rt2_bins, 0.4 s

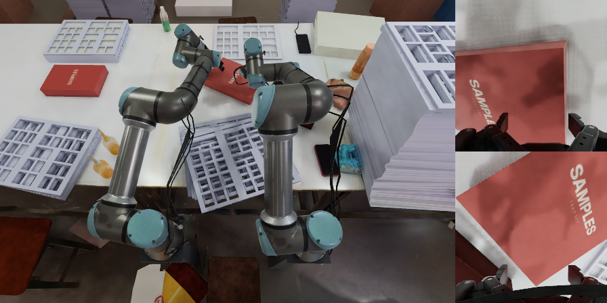R 833 -129 80, 42 -18 -89, 82 49 29, 87. L 922 90 54, 16 -51 -85, 60 73 -33, 87. Camera -171 19 984, 51 1 -86, 1 -100 -1

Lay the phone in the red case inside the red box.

0 128 128 131 128 128 128 0 128 129 127 128 128 128 0
